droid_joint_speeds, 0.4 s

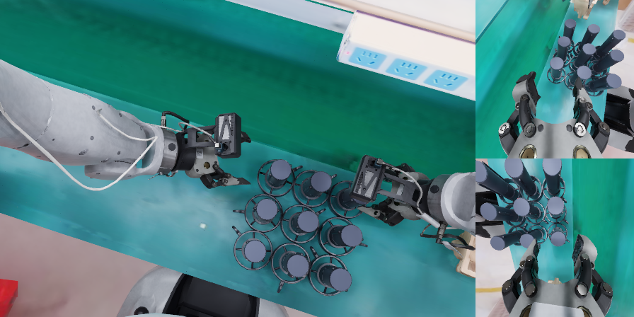R joints -19 -24 18 -103 -18 -49 55, 393 -207 228, 4 50 -87, 100 -7 1, 69. L joints 142 81 -99 -113 -14 -2 47, 375 31 230, 27 -81 -52, -95 -32 0, 68. Camera 231 -3 942, 20 6 -98, 30 -95 0

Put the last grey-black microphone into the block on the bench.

done
